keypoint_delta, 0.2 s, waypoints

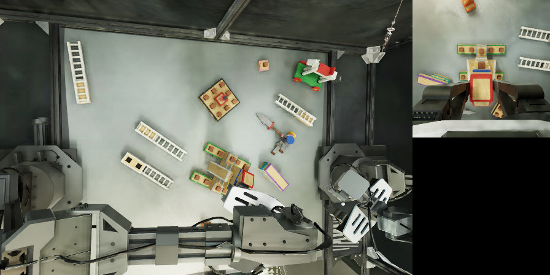R 465 512 -182, -2 100 -1, -68 -2 -73, 43. L 214 506 -147, 0 100 1, -89 0 45, 31. Camera 711, 24 97 -4, 97 -24 0

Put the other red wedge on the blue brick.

R500500500503500504497499497 L500501502528500486473500514
